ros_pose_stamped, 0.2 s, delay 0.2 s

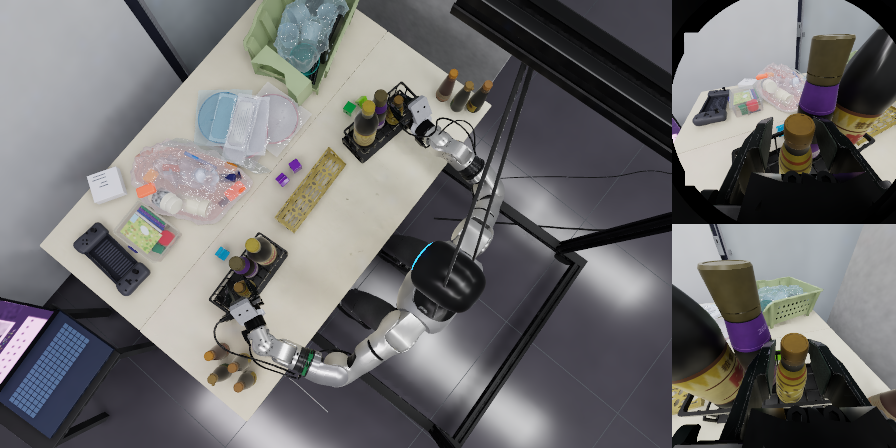R 362 -342 175, 95 -23 -21, -24 -97 1, 35. L 388 301 172, 90 -38 -19, -39 -92 1, 44. Camera 157 174 1410, 10 -12 -99, -78 -62 0
right_pose: {position: {x: 0.3623, y: -0.3419, z: 0.1752}, orientation: {x: 0.772, y: -0.091, z: 0.624, w: 0.077}}
right_gripper: {position: 0.0347}
left_pose: {position: {x: 0.3879, y: 0.3006, z: 0.1715}, orientation: {x: 0.758, y: -0.149, z: 0.621, w: 0.128}}
left_gripper: {position: 0.0445}

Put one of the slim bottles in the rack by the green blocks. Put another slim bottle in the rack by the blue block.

right_pose: {position: {x: 0.3407, y: -0.3365, z: 0.1878}, orientation: {x: 0.775, y: -0.093, z: 0.620, w: 0.077}}
right_gripper: {position: 0.0373}
left_pose: {position: {x: 0.3728, y: 0.3071, z: 0.1925}, orientation: {x: 0.758, y: -0.151, z: 0.622, w: 0.126}}
left_gripper: {position: 0.0457}
